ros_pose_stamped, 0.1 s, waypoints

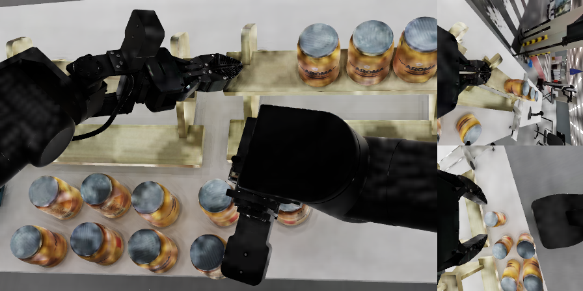R 362 -149 128, 16 -4 -99, 28 96 0, 85. L 561 -64 151, 37 -75 -55, -90 -44 -1, 0. Camera 158 -192 853, 35 19 -92, 4 -98 -19
right_pose: {position: {x: 0.3623, y: -0.1494, z: 0.1281}, orientation: {x: 0.142, y: 0.987, z: -0.010, w: 0.081}}
right_gripper: {position: 0.0851}
left_pose: {position: {x: 0.5614, y: -0.0645, z: 0.1508}, orientation: {x: 0.747, y: -0.466, z: 0.405, w: 0.247}}
left_gripper: {position: 0.0000}

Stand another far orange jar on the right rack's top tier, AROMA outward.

right_pose: {position: {x: 0.3610, y: -0.1500, z: 0.1090}, orientation: {x: 0.124, y: 0.989, z: -0.013, w: 0.081}}
right_gripper: {position: 0.0848}
left_pose: {position: {x: 0.5560, y: -0.0595, z: 0.1390}, orientation: {x: 0.756, y: -0.463, z: 0.394, w: 0.242}}
